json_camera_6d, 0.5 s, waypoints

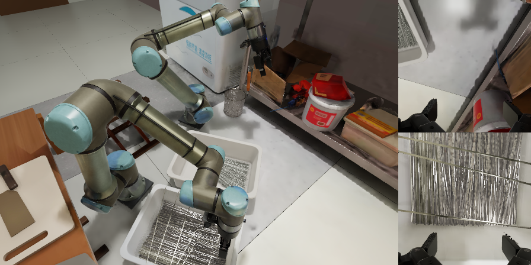R 99 401 835, 1 70 71, 30 -68 67, 87. L 327 -295 1086, 39 80 45, 52 -60 61, 88. Camera 1013, 0 -71 -71
{"right": {"position": [0.099, 0.401, 0.835], "rotation": [-0.954, -0.210, 0.215, 0.300, -0.678, 0.671], "gripper": 0.087}, "left": {"position": [0.327, -0.295, 1.086], "rotation": [-0.761, 0.004, 0.649, 0.518, -0.599, 0.611], "gripper": 0.088}}

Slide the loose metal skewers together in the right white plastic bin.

{"right": {"position": [0.094, 0.420, 0.856], "rotation": [-0.954, -0.210, 0.214, 0.300, -0.680, 0.669], "gripper": 0.087}, "left": {"position": [0.327, -0.295, 1.086], "rotation": [-0.761, 0.004, 0.649, 0.518, -0.599, 0.611], "gripper": 0.088}}
